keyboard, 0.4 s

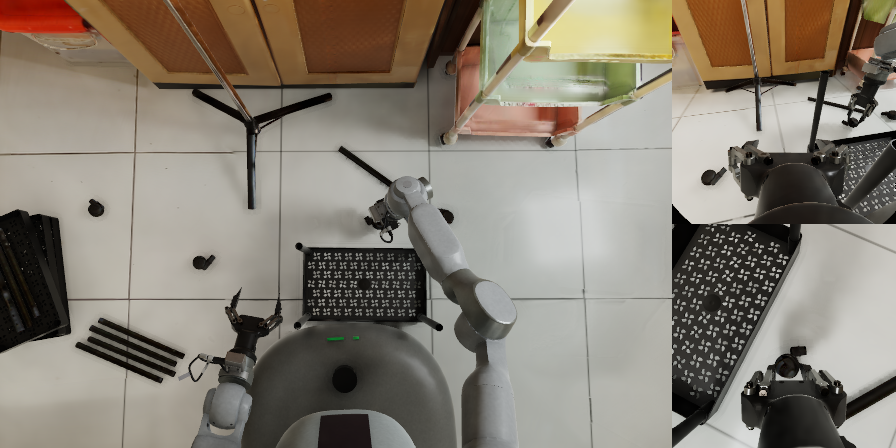R 92 1465 159, -17 98 -10, -44 2 90, 39. L -223 1258 -41, 12 57 81, 99 2 -16, 97. Camera 1492, -2 99 10, 100 2 0

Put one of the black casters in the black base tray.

R> a25 r82 s42 e9 j1 x39
